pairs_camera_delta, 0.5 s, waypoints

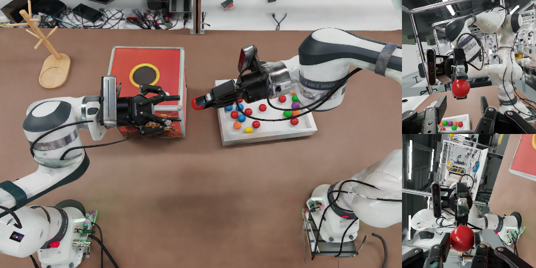R 1 -78 623, -95 30 1, 6 15 99, 35. L -63 -65 624, 100 -7 6, 8 97 -23, 51. Camera 1027, 2 -38 -92

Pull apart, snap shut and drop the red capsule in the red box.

R: position x=-7 y=+1 z=+6 rotation rx=-3.0 ry=+0.7 rz=-0.1 grip=-35 | L: position x=+33 y=-9 z=+7 rotation rx=+0.8 ry=+0.3 rz=-0.7 grip=+1
